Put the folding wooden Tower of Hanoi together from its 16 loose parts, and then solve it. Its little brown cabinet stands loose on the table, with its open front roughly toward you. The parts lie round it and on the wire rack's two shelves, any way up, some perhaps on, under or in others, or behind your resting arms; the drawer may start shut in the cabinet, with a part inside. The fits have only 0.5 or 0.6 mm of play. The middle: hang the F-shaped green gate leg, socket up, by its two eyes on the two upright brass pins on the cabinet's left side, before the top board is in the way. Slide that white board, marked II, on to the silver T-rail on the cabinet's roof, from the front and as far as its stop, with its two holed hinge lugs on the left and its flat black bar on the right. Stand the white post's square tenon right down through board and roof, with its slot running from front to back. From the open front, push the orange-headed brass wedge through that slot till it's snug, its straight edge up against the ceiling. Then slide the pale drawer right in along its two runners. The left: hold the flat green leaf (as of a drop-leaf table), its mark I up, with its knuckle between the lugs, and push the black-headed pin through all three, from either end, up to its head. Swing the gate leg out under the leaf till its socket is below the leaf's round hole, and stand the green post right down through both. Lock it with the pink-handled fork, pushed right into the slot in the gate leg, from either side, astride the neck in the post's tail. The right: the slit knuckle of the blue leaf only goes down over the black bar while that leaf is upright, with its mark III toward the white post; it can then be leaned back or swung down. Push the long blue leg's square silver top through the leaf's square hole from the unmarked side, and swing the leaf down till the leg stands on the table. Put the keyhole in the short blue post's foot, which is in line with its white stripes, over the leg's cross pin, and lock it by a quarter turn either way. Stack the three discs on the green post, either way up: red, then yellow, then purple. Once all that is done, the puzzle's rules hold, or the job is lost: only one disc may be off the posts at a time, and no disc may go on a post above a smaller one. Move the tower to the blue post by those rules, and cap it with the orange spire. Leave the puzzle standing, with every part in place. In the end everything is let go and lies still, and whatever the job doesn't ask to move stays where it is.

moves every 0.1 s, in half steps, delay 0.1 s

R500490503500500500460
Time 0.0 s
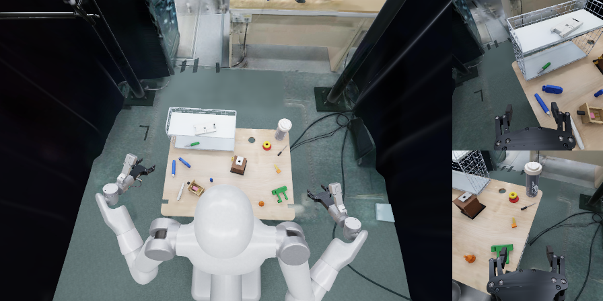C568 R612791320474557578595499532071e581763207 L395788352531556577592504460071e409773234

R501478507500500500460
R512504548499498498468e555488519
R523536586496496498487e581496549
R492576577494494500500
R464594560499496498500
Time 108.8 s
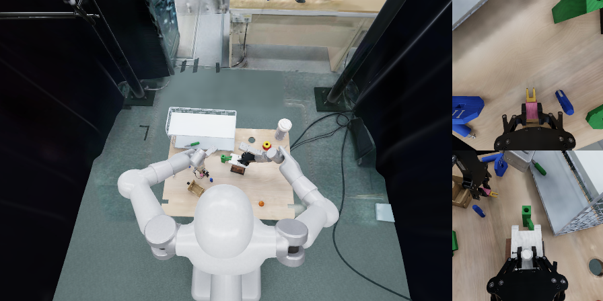C568 R517825371431570519526499597017e601758291 L460848353500600499587500450019e407741313

R502506496 L494534487
R500506497 L502516496
R500504497 L503504497
R502504496
R502506496
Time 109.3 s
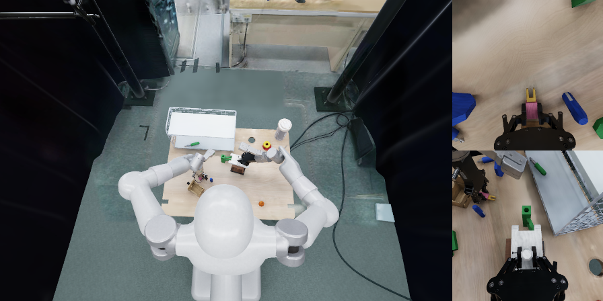C568 R517825371431570519526499597017e601758291 L459853351499600499588500452019e407744312

R500506497
R500504497
R502504496
R502506496
R500506497 L503502500
R500504497 L503504500
R502504496 L502506499
R502506496 L500508497
R500506497 L502510499
R500504497 L502510499e512492511
R502504496 L502506499e509492511
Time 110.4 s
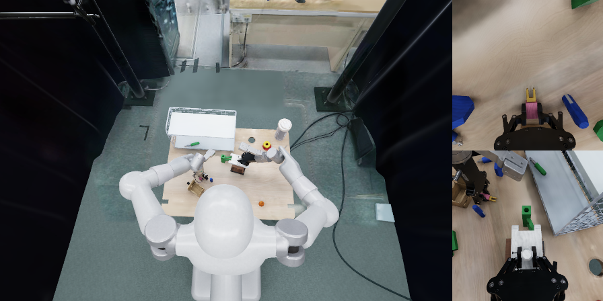C568 R517825371431570519526499597017e601758291 L459854351500600499588500453019e408744312

R502506496 L500500500
R500506497
R500504497
R502504496
R502506496 L500500500500500500516
R500506497 L500500500500500500516
R500504497 L500500500500500500513
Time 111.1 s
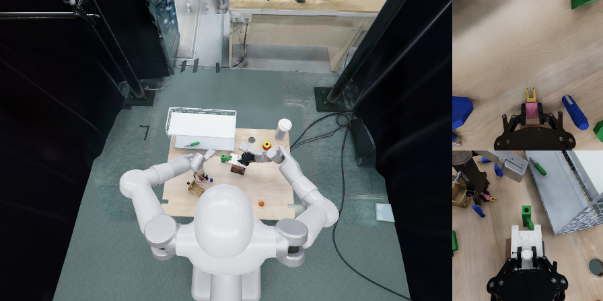C568 R517825371431570519526499597017e601758291 L459854351499600499588500452032e409743313

R502504496
R502506496
R500506497
R500504497
R502504496 L500494500
R502506496 L500486500
R500506497 L498468501
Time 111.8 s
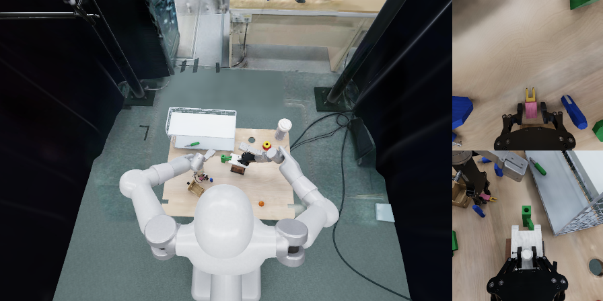C568 R517825371431570519526499597017e601758291 L460853351500600499588500452033e407741313

R500504497 L498452501
R502504496 L494446508509498495500
R502506496 L486448512516496491500
R500506497 L473464531527498488500
R500504497 L472476550534504484500
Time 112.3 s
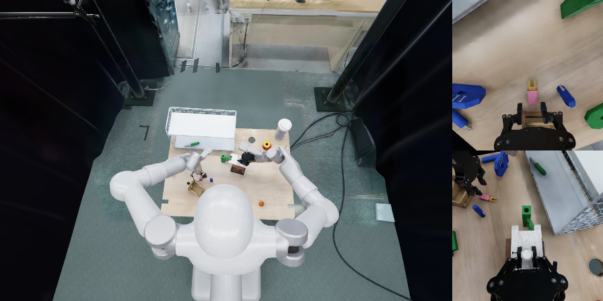C568 R517825371431570519526499597017e601758291 L457842355505599511588501453033e399736309

R502504496 L472480547533510483500
R502506496 L474482538530514483500
R500506497 L476482531527522485500
R500504497 L478482527524526488500
R502504496 L481478521522532489500
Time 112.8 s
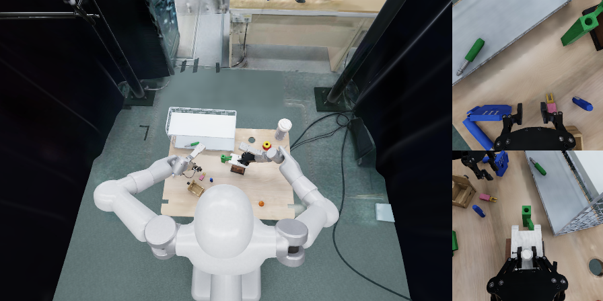C568 R517825371431570519526499597017e601758291 L453837366524591534579502439033e389732299

R502506496 L482478518522536489500
R500506497 L479480510518542490500
R500504497 L480482501515546493500
R502504496 L478484493512550495500e487494482
R502506496 L477488485510554497500e491500487
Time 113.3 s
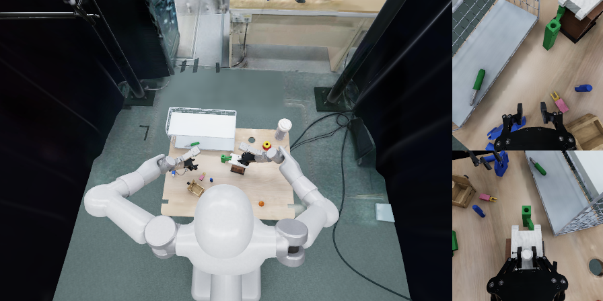C568 R517825371431570519526499597017e601758291 L450831367547582532547508412033e385728295

R500506497 L474492475507558499500
R500504497 L470496465504564502500
R502504496 L462502456500568506500
R502506496 L459506448497570508500
R500506497 L454514442492570512500
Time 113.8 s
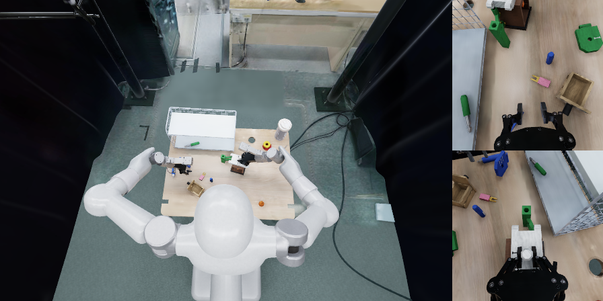C568 R517825371431570519526499597017e601758291 L443831356557582501488509401033e386728297

R500504497 L450520435489572515500e525518529
R502504496 L466532445490556513500e525526523
R502506496 L485542458494536508500
R500506497 L498538470495518504500
R500504497 L504530483
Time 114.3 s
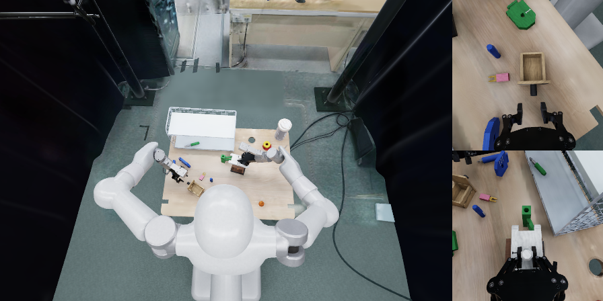C568 R517825371431570519526499597017e601758291 L436838343543586473447500415033e391731302

R502504496 L505516493
R502506496 L500506497
R500506497
R500504497
R502504496
R502506496
R500506497
R500504497
R502504496 L506510495
R502506496 L512522492503500497500
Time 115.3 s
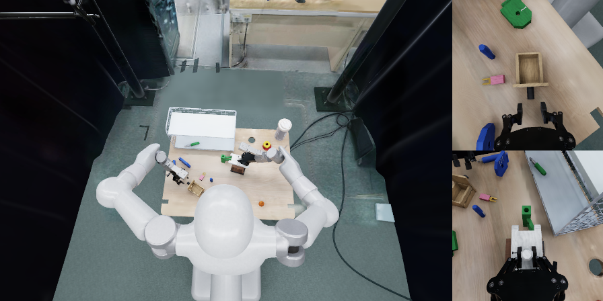C568 R517825371431570519526499597017e601758291 L436841342543586473447500415033e392733303

R500506497 L517532489
R500504497 L520536483502502496500
R502504496 L517532486
R502506496 L511528488
R500506497 L508518494
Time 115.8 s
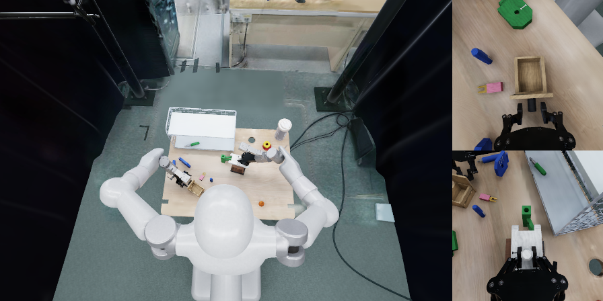C568 R517825371431570519526499597017e601758291 L441848340545586474446503416033e394736304

R500504497 L506512495
R502504496 L503506497500500503467
R502506496 L502502499500500503467
R500506497 L500498500500500500479
R500504497 L500498500500500500486
